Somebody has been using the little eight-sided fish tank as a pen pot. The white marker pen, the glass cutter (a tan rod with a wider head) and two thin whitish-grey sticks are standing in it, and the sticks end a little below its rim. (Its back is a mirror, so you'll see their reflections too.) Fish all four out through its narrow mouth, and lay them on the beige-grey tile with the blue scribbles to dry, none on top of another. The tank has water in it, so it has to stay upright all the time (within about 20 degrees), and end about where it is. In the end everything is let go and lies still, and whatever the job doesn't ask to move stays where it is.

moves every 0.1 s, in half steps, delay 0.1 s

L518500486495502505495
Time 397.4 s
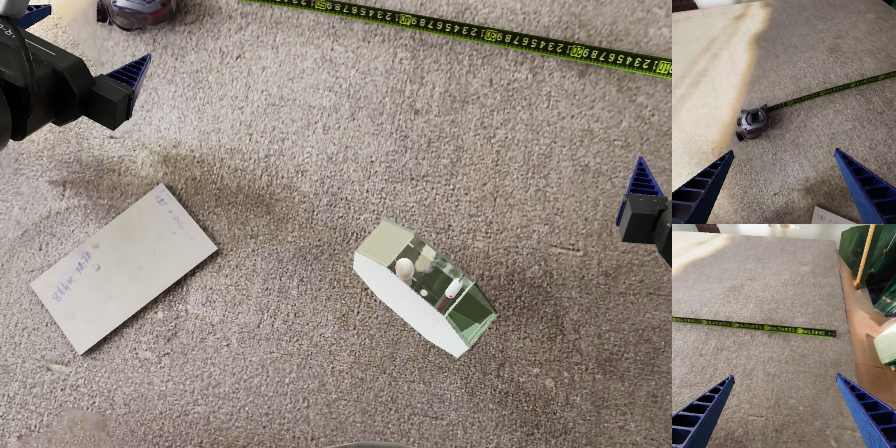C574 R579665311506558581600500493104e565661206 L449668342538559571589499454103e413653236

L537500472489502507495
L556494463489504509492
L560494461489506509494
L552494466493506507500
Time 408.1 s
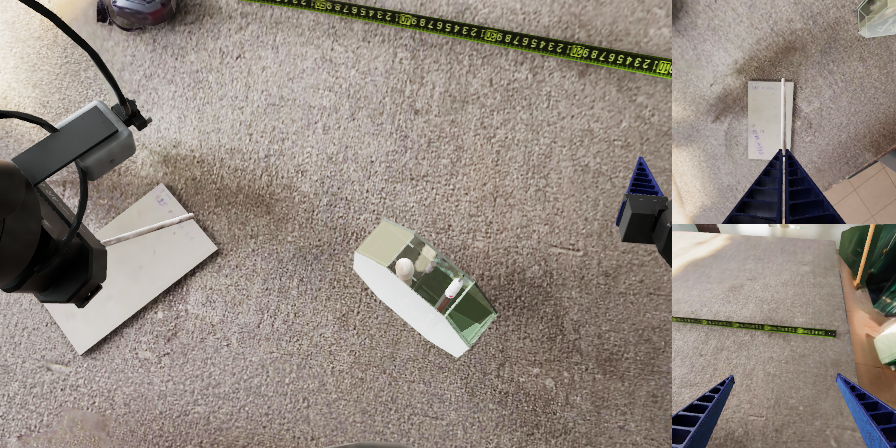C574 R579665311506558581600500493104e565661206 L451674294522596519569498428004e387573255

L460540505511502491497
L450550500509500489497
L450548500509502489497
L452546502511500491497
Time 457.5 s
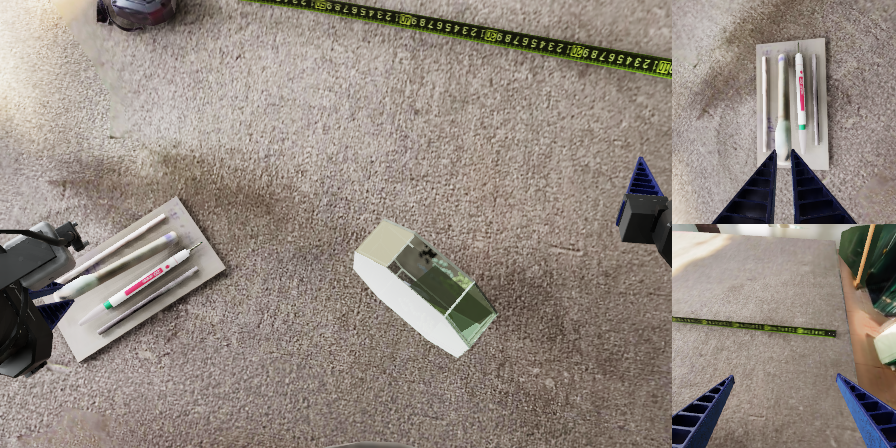C574 R579665311506558581600500493104e565661206 L436703289533588535557511418015e385581255

L492528499
L494524499
L496514500
L498512502
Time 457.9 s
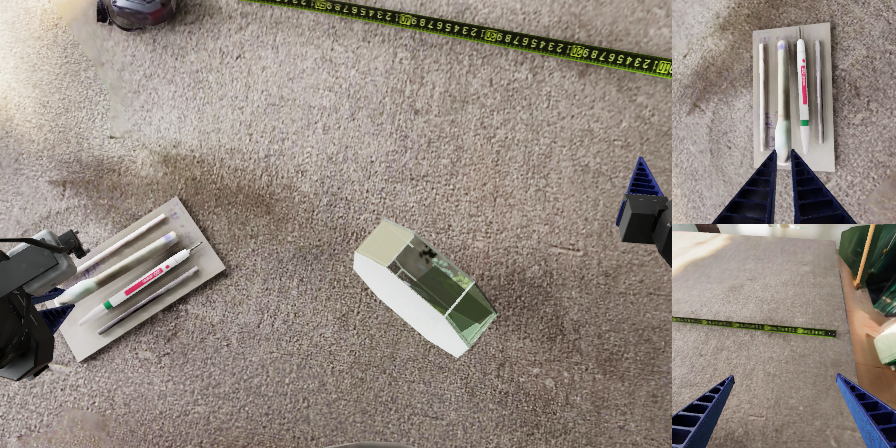C574 R579665311506558581600500493104e565661206 L435708289533588535557511418015e385586256

L498514502
L498512502
L498510502
L498512502
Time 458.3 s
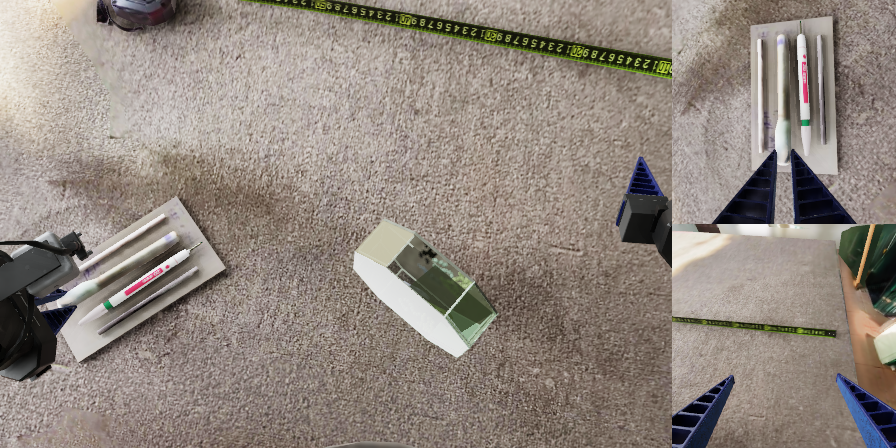C574 R579665311506558581600500493104e565661206 L435710289533588534557510418015e385588257

L498508502
L498506502
L498506502
L498506502
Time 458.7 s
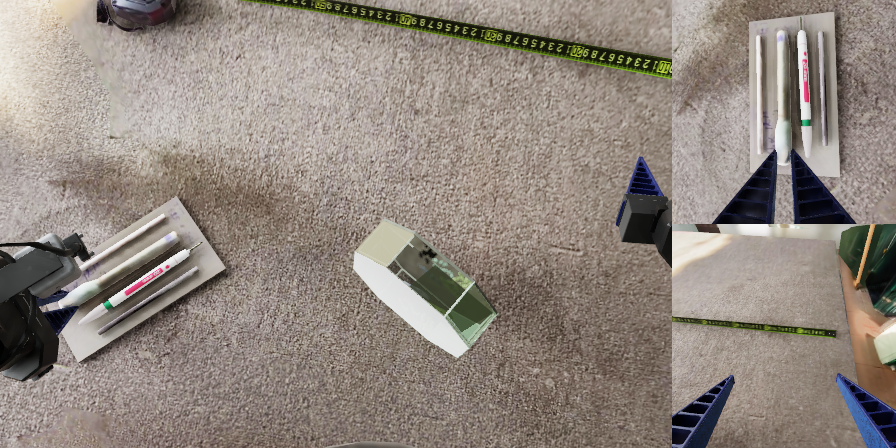C574 R579665311506558581600500493104e565661206 L435712289533588534557510418015e385589257

hold
hold
hold
L498500502500500500514
L498500502500500500510
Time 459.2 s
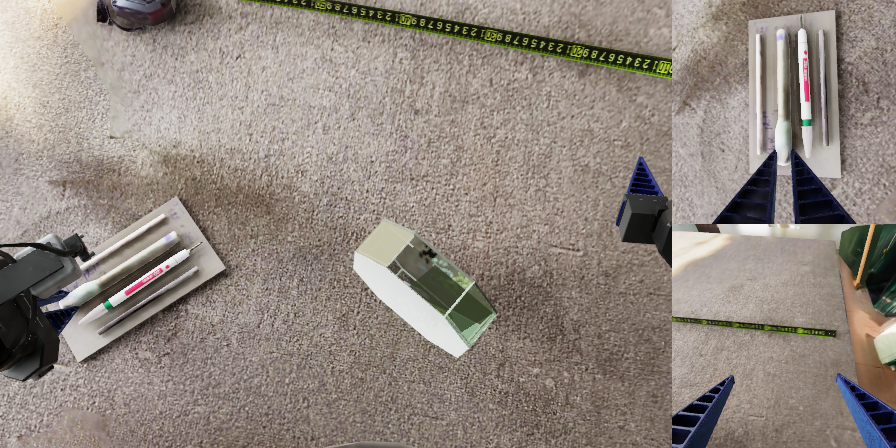C574 R579665311506558581600500493104e565661206 L435712289533588534557510418016e385589257

L498500502502500500507
hold
hold
hold
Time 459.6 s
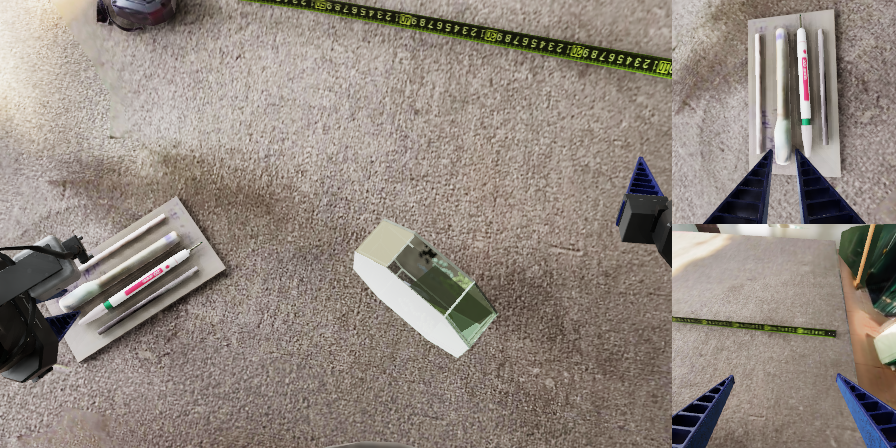C574 R579665311506558581600500493104e565661206 L435712289534588535557511418024e385589257

L500480504
L500462502
L504440500
L506428497
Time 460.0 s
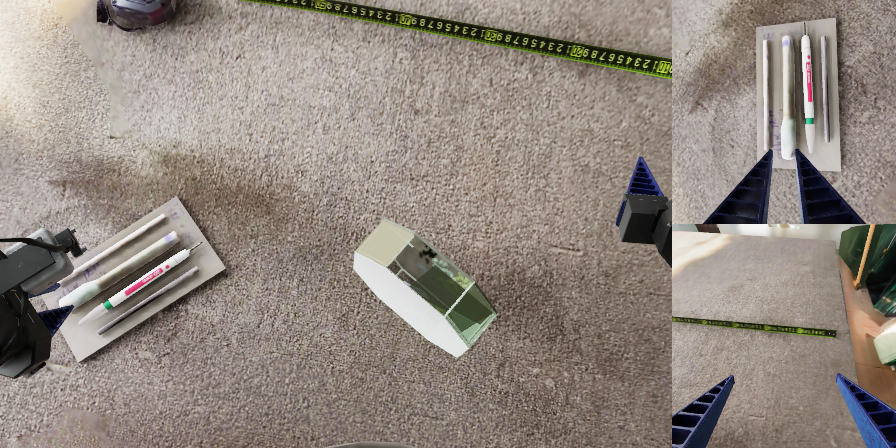C574 R579665311506558581600500493104e565661206 L434707290533588535557511419024e385585255

L506434499
L508444499
L506460501
L508470501
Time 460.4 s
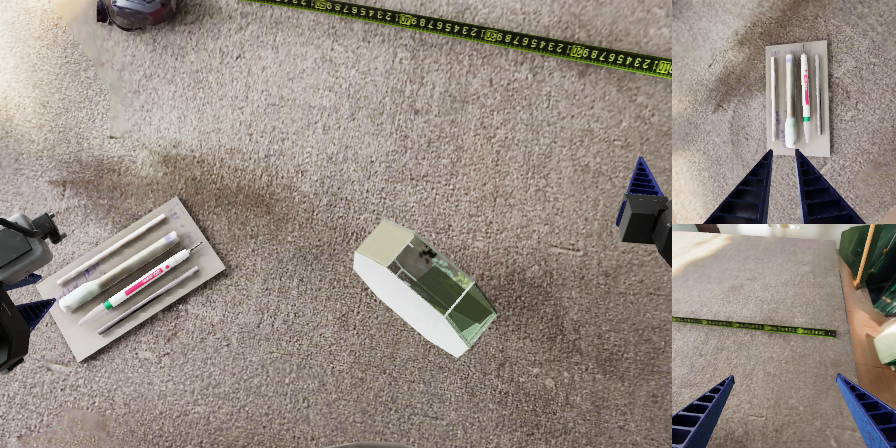C574 R579665311506558581600500493104e565661206 L434695289533588535557511419024e385574249

L506484501
L506494499
hold
hold
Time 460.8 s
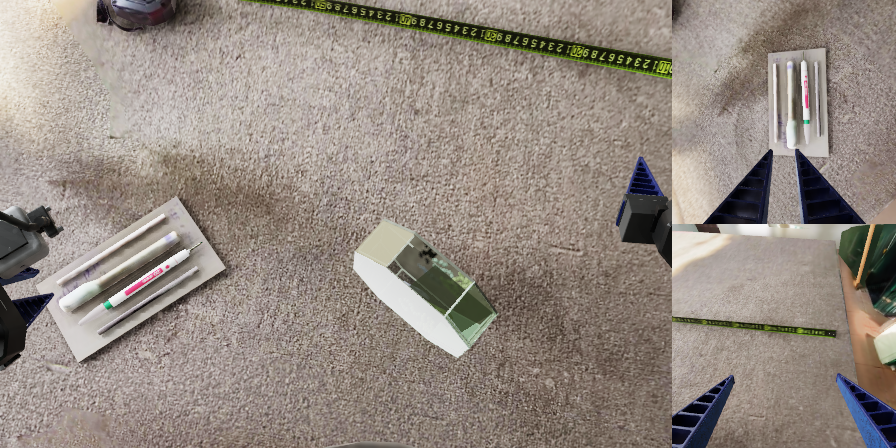C574 R579665311506558581600500493104e565661206 L434692290533588535557511419024e385572248

hold
hold
hold
hold
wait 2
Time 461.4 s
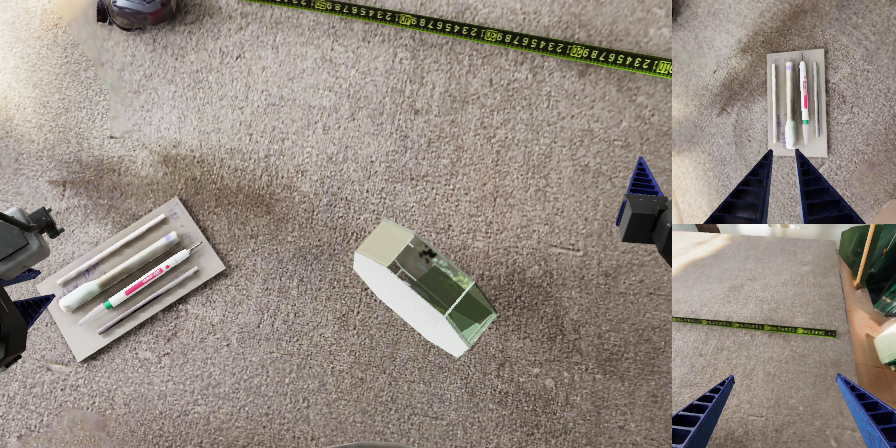C574 R579665311506558581600500493104e565661206 L435692289533588535557511418024e385572248

hold
hold
hold
hold
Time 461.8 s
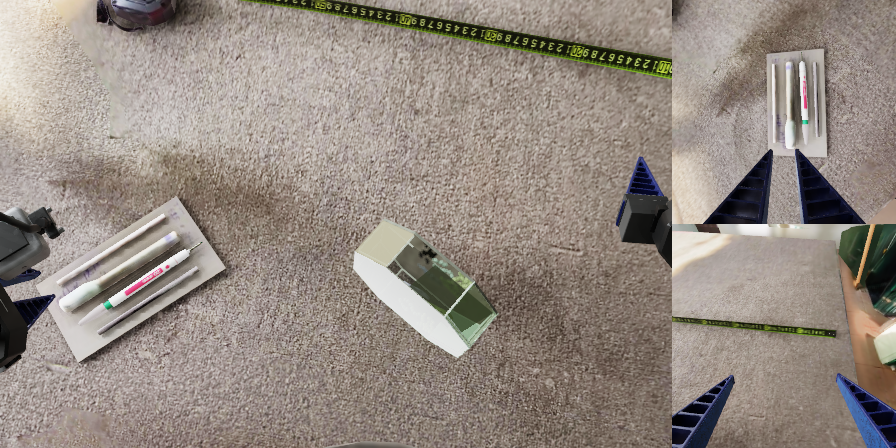C574 R579665311506558581600500493104e565661206 L435692289533588535557511418024e385572248

done
